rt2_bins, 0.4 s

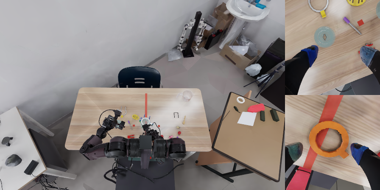R 178 -19 24, 14 8 -99, 42 -91 -1, 81. L 267 216 148, 42 -21 -89, -42 -91 1, 71. Camera -195 22 1337, 51 1 -86, 2 -100 0

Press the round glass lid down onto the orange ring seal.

0 126 124 152 128 128 128 26 131 155 92 124 123 98 30
